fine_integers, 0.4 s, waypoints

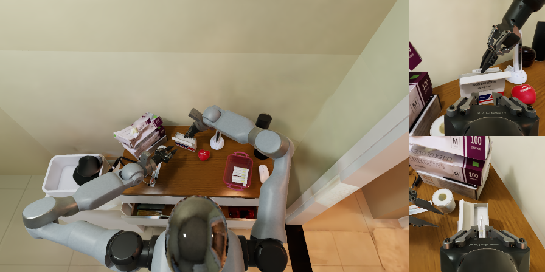R 627 90 116, 21 49 -85, 92 -38 0, 12. L 547 143 111, 73 -55 -40, -60 -80 0, 26. Camera -94 -10 1179, 56 -1 -83, 1 -100 1
62652,8954,11593,-22905,-15301,-6647,1236,54740,14315,11136,22517,-7582,14684,2627

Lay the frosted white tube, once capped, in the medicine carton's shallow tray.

62519,8794,9799,-22907,-15316,-6634,0,54737,14321,11108,22520,-7569,14682,2602
